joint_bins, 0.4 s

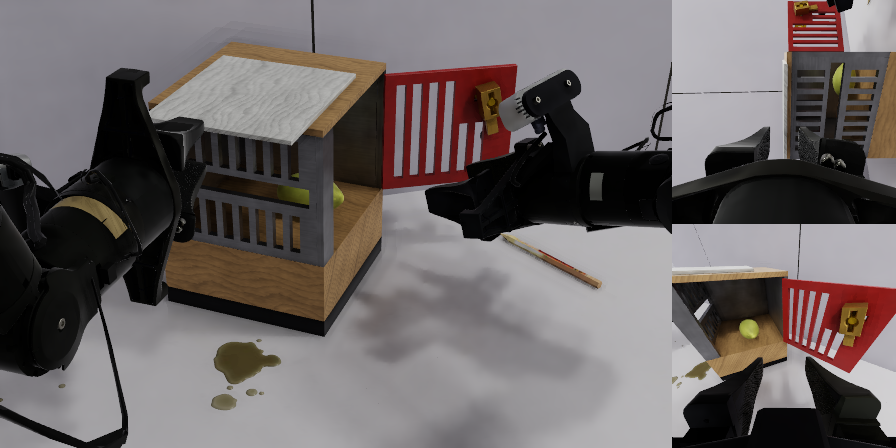R joints -9 118 -44 -45 -59 13, 455 -239 103, 82 48 -32, 50 -87 -1, 53. L joints -38 117 -47 0 -66 -89, 411 0 196, 80 -60 -2, -1 1 -100, 26. Camera -233 103 509, 82 -27 -50, -32 -95 0

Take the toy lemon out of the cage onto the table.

142 139 119 128 118 126 138 128 128 128 128 128 128 67
